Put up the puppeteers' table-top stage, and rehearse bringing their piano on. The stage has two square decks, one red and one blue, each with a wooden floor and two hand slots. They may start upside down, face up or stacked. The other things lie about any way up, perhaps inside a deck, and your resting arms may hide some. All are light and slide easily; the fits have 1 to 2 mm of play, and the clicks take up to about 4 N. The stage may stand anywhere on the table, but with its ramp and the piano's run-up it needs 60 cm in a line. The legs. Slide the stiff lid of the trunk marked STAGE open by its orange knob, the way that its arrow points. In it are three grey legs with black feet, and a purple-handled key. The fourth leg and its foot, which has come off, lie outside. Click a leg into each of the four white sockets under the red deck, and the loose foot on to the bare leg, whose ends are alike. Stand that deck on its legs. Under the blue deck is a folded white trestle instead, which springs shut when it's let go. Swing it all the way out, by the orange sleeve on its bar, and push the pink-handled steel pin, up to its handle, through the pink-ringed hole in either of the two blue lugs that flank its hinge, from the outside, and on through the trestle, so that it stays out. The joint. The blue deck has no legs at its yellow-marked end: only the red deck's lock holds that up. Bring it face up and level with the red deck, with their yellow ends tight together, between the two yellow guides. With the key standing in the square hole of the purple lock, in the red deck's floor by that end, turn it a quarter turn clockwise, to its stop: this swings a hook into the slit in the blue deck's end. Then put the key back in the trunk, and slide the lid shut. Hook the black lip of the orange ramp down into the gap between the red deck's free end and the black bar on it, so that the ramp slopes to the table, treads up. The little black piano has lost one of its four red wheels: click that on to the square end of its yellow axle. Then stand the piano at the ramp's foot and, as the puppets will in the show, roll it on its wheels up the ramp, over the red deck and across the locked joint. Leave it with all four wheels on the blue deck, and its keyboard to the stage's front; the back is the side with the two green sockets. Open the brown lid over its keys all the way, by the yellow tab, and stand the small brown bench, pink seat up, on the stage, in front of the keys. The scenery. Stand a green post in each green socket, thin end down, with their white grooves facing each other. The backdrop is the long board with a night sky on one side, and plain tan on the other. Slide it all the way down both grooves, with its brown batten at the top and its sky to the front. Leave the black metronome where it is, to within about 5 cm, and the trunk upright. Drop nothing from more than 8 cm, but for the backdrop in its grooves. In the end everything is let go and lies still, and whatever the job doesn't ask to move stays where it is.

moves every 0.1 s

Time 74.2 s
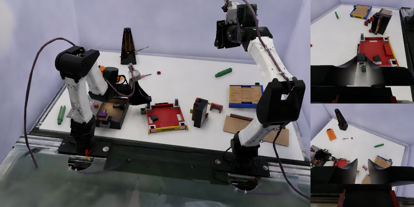C540 R564634502472538588595501530034 L493701495597520516516501401025

L499510500
L499508500
L499507500
L499507500
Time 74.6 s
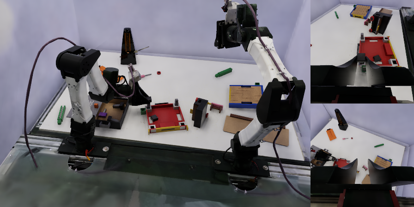C540 R564634502472538588595501530034 L493702495597520516516501401025

L499507500
L499507499
L499504500
L500502500
